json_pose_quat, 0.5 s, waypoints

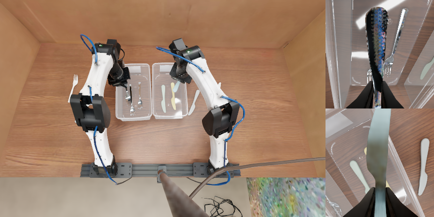R 431 -81 166, 18 -4 -98, -41 -91 -4, 14. L 406 195 135, -8 -20 -98, 25 -95 18, 10. Camera 26 37 899, 32 -4 -95, 0 -100 4
{"right": {"position": [0.431, -0.081, 0.166], "rotation": [0.001, -0.973, 0.211, -0.092], "gripper": 0.014}, "left": {"position": [0.406, 0.195, 0.135], "rotation": [0.095, 0.987, 0.121, -0.050], "gripper": 0.010}}

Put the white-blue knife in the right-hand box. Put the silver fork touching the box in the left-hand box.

{"right": {"position": [0.417, -0.041, 0.092], "rotation": [-0.006, -0.995, 0.068, -0.068], "gripper": 0.000}, "left": {"position": [0.401, 0.160, 0.074], "rotation": [0.028, 0.991, 0.089, -0.093], "gripper": 0.000}}
